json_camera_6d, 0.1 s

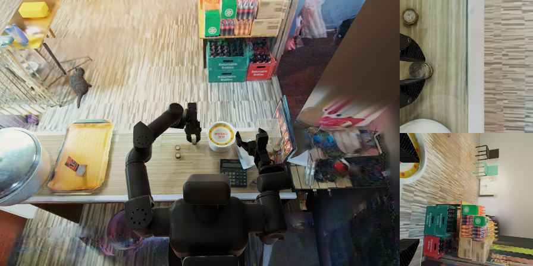R 248 -17 1249, -16 -66 73, 99 -15 7, 105. L -35 39 1409, 2 51 86, 100 -4 0, 25. Camera 1274, -2 -51 -86
{"right": {"position": [0.248, -0.017, 1.249], "rotation": [-0.063, -0.732, -0.678, 0.986, -0.153, 0.073], "gripper": 0.105}, "left": {"position": [-0.035, 0.039, 1.409], "rotation": [-0.032, -0.858, 0.512, 0.999, -0.038, -0.001], "gripper": 0.025}}

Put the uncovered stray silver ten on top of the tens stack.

{"right": {"position": [0.248, -0.017, 1.249], "rotation": [-0.063, -0.732, -0.678, 0.986, -0.153, 0.073], "gripper": 0.105}, "left": {"position": [-0.036, 0.040, 1.414], "rotation": [-0.031, -0.859, 0.512, 0.999, -0.034, 0.005], "gripper": 0.013}}
